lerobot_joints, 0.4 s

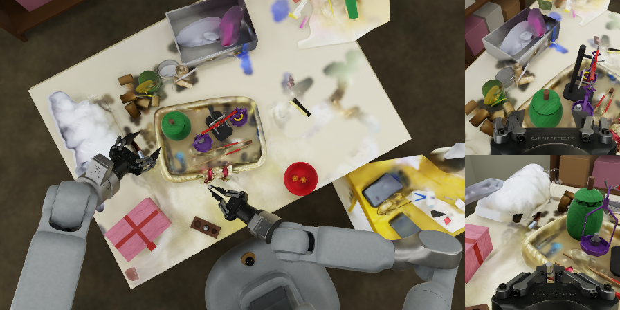R joints -53 47 -27 114 49 -24 30, 473 -39 113, 75 40 -53, 47 -88 0, 9. L joints -36 -58 97 -70 -88 22 30, 660 39 253, 30 -57 -76, -89 -46 0, 69. Camera 469 -108 1263, 5 -3 -100, -47 -88 0
{"right_j1.pos": -52.5, "right_j2.pos": 47.1, "right_j3.pos": -26.9, "right_j4.pos": 114.0, "right_j5.pos": 49.3, "right_j6.pos": -23.9, "right_j7.pos": 29.6, "right_grip.pos": 9, "left_j1.pos": -36.0, "left_j2.pos": -58.3, "left_j3.pos": 97.3, "left_j4.pos": -70.4, "left_j5.pos": -88.1, "left_j6.pos": 22.2, "left_j7.pos": 29.7, "left_grip.pos": 68}

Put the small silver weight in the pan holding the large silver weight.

{"right_j1.pos": -50.8, "right_j2.pos": 51.7, "right_j3.pos": -23.6, "right_j4.pos": 109.7, "right_j5.pos": 52.1, "right_j6.pos": -25.5, "right_j7.pos": 34.5, "right_grip.pos": 0, "left_j1.pos": -36.0, "left_j2.pos": -58.3, "left_j3.pos": 97.3, "left_j4.pos": -70.4, "left_j5.pos": -88.1, "left_j6.pos": 22.2, "left_j7.pos": 29.7, "left_grip.pos": 69}
